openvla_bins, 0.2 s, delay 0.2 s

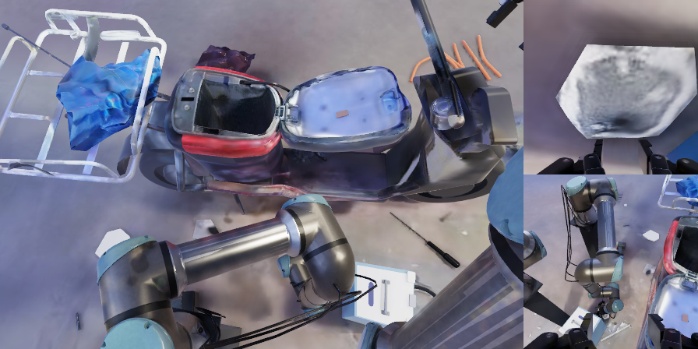R 370 -211 466, -44 62 65, -33 -79 52, 62. L 254 528 1258, 18 90 41, 98 -19 -1, 40. Camera 1397, -9 -43 -90

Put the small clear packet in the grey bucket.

128 128 128 128 128 128 180 128 127 130 128 128 128 118
